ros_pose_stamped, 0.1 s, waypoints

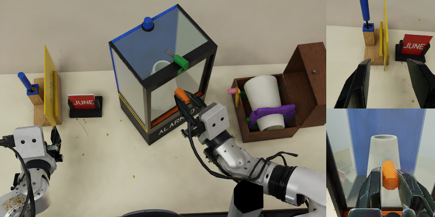R 354 -67 184, 84 54 3, 54 -84 0, 16. L 313 226 129, 91 8 -41, 9 -100 1, 40. Camera -9 2 875, 44 -4 -90, -5 -100 1
right_pose: {position: {x: 0.3545, y: -0.0670, z: 0.1844}, orientation: {x: -0.669, y: -0.198, z: -0.688, w: 0.201}}
right_gripper: {position: 0.0160}
left_pose: {position: {x: 0.3135, y: 0.2260, z: 0.1294}, orientation: {x: -0.838, y: -0.040, z: -0.544, w: 0.023}}
left_gripper: {position: 0.0401}

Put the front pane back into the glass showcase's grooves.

right_pose: {position: {x: 0.3493, y: -0.0700, z: 0.1799}, orientation: {x: -0.676, y: -0.200, z: -0.681, w: 0.196}}
right_gripper: {position: 0.0000}
left_pose: {position: {x: 0.3136, y: 0.2265, z: 0.1299}, orientation: {x: -0.839, y: -0.038, z: -0.543, w: 0.022}}
left_gripper: {position: 0.0397}
